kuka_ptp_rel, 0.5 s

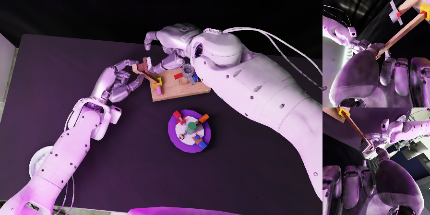R joints 117 -7 -41 65 -38 2 4, 552 107 263, -14 46 -88, -95 -30 -1, 52, tips -53 -65 201, -49 -129 201, -24 -78 97, -4 -79 90, 16 -86 80. L joints 28 -36 54 78 -68 -11 18, 546 142 172, 36 -93 -8, 93 37 -6, 8, tips -39 91 190, -40 109 191, -24 82 99, -5 83 92, 16 87 82. Camera 238 50 953, 26 3 -97, 11 -99 0

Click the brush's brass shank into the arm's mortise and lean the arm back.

R: PTP_REL {A1 -0.02, A2 0.04, A3 -0.03, A4 -0.10, A5 -0.02, A6 0.12, A7 0.12}
R: GRIP(55.2)
L: PTP_REL {A1 -0.87, A2 1.31, A3 1.01, A4 -2.65, A5 1.83, A6 0.97, A7 4.62}
L: GRIP(0.0)
